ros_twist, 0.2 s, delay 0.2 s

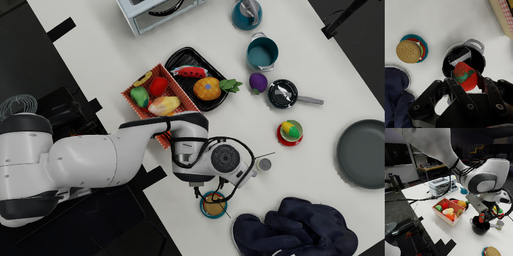R 533 -281 146, 4 -2 -100, 51 86 0, 44. Camera 440 -251 1375, 6 9 -99, 84 -55 0

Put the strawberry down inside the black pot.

twist: {linear: {x: 0.001, y: -0.001, z: -0.080}, angular: {x: -0.01, y: -0.02, z: 0.01}}
gripper: {position: 0.005}
